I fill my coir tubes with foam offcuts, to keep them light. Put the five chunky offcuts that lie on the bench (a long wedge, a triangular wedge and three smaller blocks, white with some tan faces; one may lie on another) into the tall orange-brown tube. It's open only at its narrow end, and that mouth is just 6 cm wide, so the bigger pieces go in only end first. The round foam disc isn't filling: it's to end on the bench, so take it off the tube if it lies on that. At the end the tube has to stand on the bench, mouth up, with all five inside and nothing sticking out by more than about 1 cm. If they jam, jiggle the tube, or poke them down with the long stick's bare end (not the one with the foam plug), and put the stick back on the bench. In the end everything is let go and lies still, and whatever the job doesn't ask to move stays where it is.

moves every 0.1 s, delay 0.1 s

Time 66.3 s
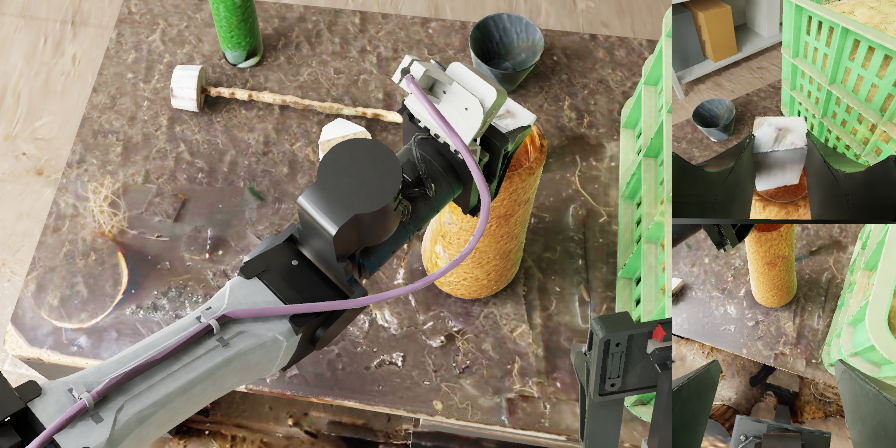C564 R548625289488551585599500514087 L536642344572495569569497428032

L501509499
L500502500
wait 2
L500502500
hold
L500501500500500500522
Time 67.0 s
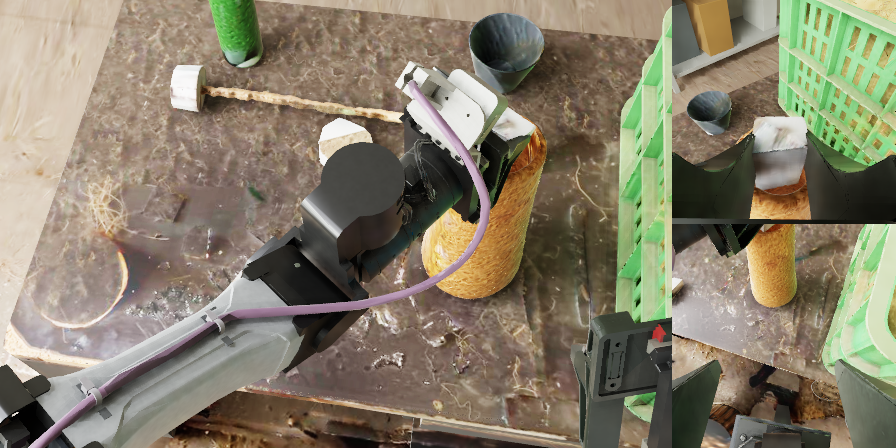C564 R548625289488551585599500514087 L536645344573496568568496427032

L500501500500500500522
L500501500500500500519
hold
hold
hold
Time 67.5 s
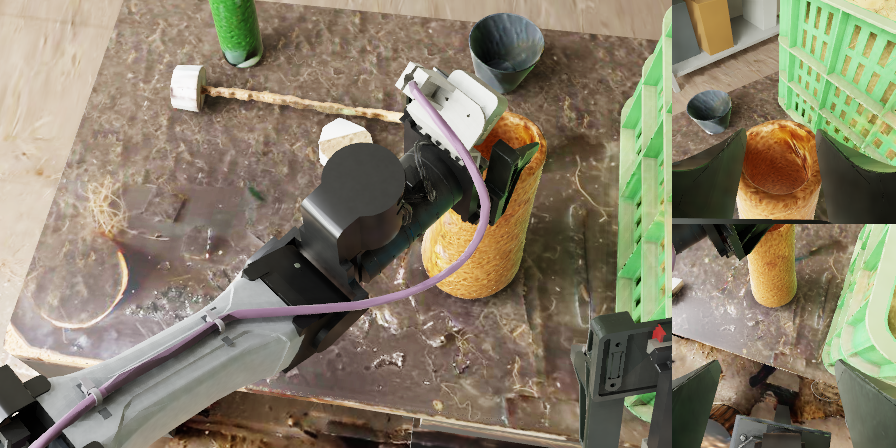C564 R548625289488551585599500514087 L536645344573497568568496427053

hold
L499494499
L497489498
L491482491
L485472485
L474463479502500498500
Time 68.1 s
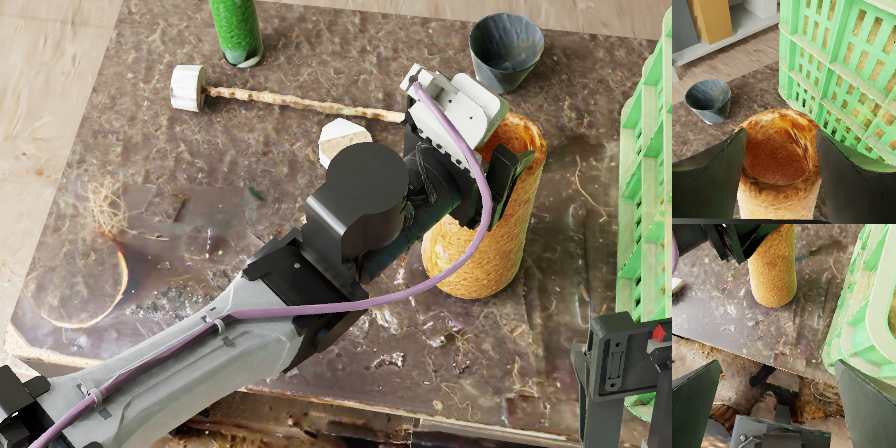C564 R548625289488551585599500514087 L536648343573502568568496427053

L467461476501500499500
L462468478497500504500
L458477484493499507500
L458484490492498508500
L461480494493498507500
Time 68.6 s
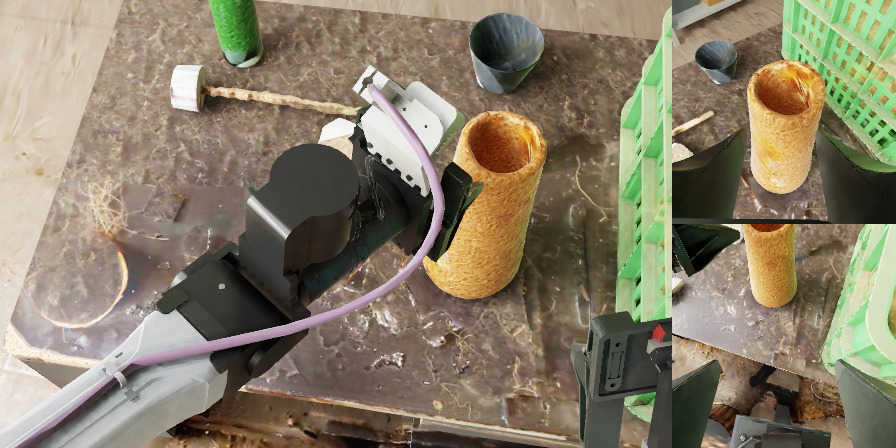C564 R548625289488551585599500514087 L522647334571520567569495428053

L466481499495497505500
L470484503496496505500
L475494508497495505500
L478500513497495505500
L483506519498495505500
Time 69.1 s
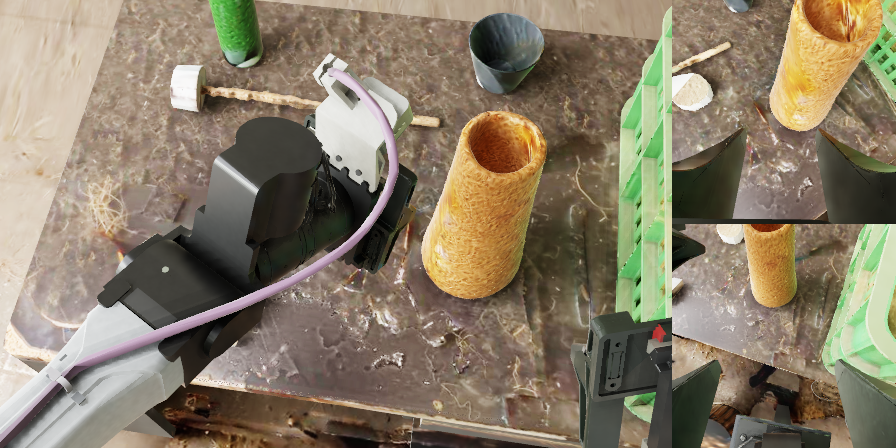C564 R548625289488551585599500514087 L508655333563543565574492434053

L487514523498495506500
L490513521498496506500
L491515522499496505500
L491515525500496505500
L491518528500496505500
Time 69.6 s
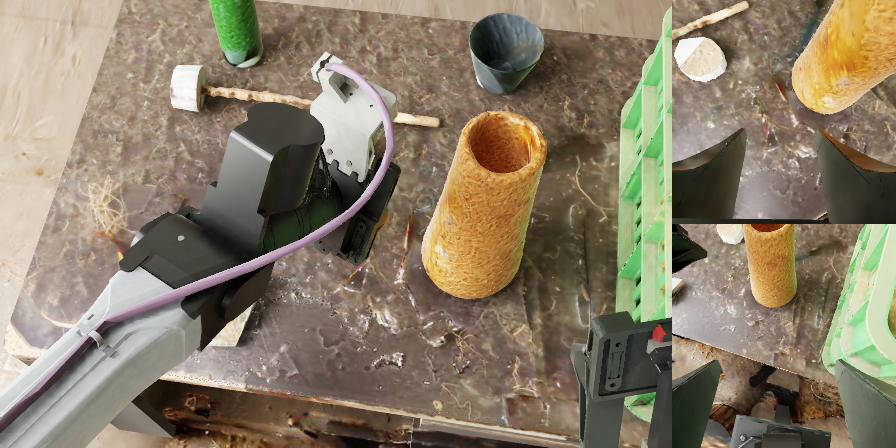C564 R548625289488551585599500514087 L503668338554555563579492439053

L493508522502497503500
L495508522503497503505
L495511524503498503505
L493523527501497505500
L493515522501498504500
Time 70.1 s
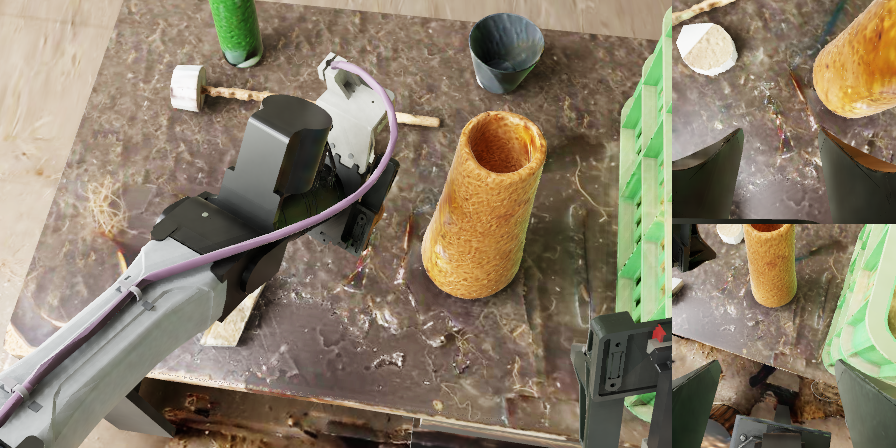C564 R548625289488551585599500514087 L502679345549561562581493442057

L494514521501498504500
L494515523502499503500
L493523527501498504500
L494513521502499503500
L491512519500500504500
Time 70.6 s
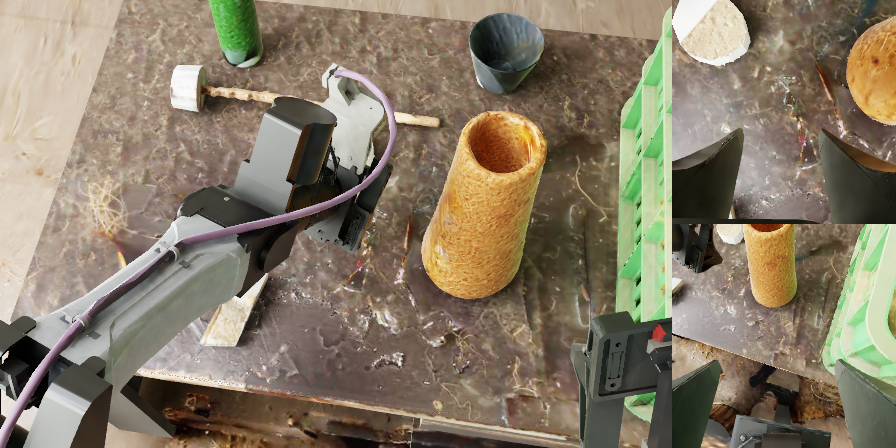C564 R548625289488551585599500514087 L499694350544568558583495444057

L489513520498500505500
L489512520498500504500
L483506509494500506506
L478496499490499508506
L474485495489498509500
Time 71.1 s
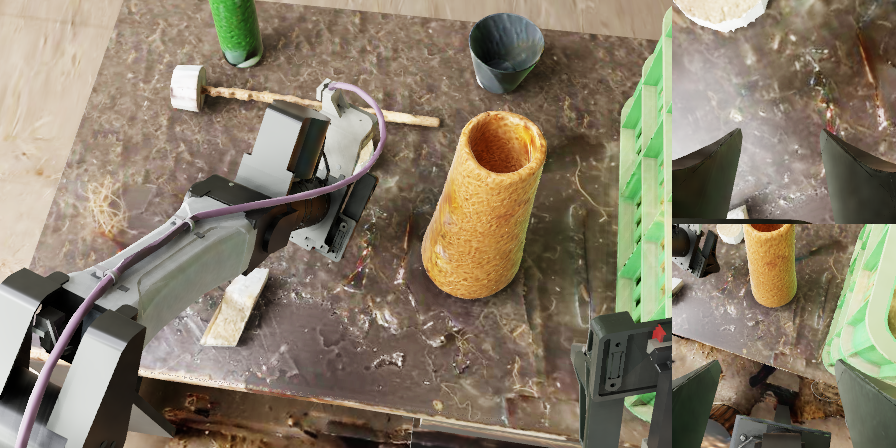C564 R548625289488551585599500514087 L492705349536580548584495446061

L473481494490497509500
L472480492490496510500
L472480492491496511500
L481481502498497507500
L483484504498497507500
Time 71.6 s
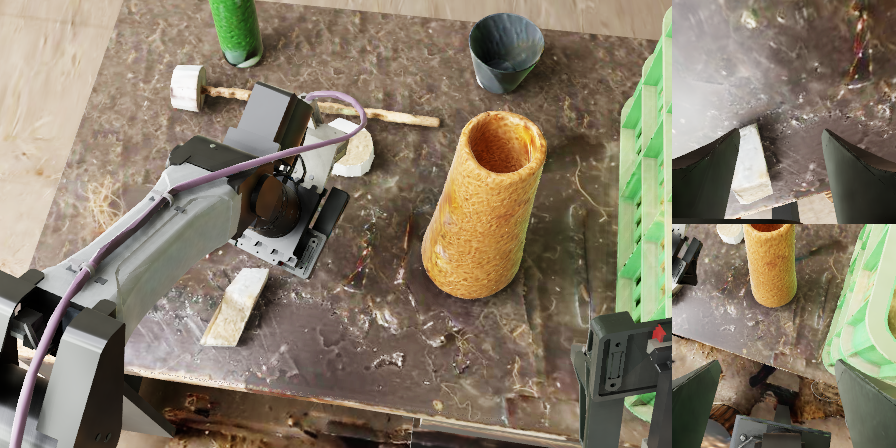C564 R548625289488551585599500514087 L481704338522594526587493451062

L481486500495497508500
L482487502495497508500
L484490505496497508500
L487491505496498507500
L488492506497498506500
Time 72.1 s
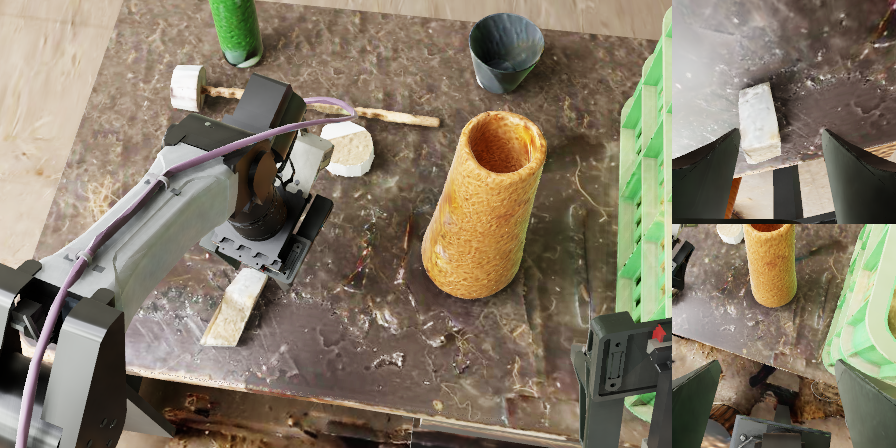C564 R548625289488551585599500514087 L475702333511599512589496455062

L489492507498498505500
L491491509500498504500
L491492509499498504500
L491492508498498505500
L490493507497498505500
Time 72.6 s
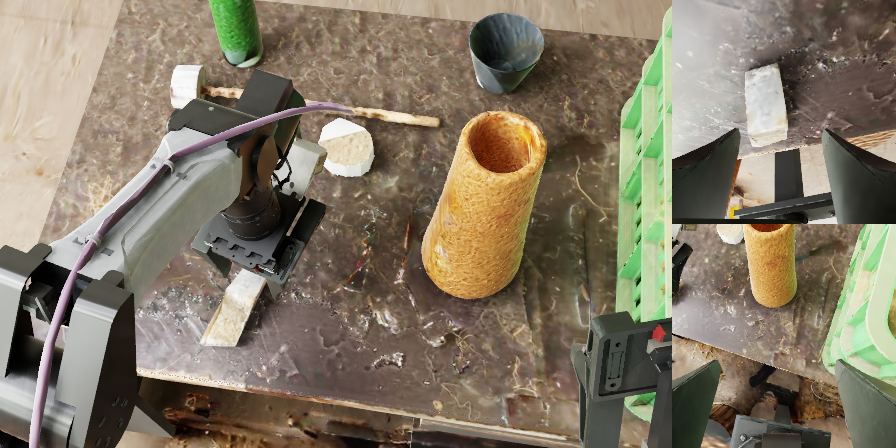C564 R548625289488551585599500514087 L472702330505600503590497456062

L492493508499498504500
L495493511502499502500
L497492512504499501500
L497492512504499501500
L497492512504499501500
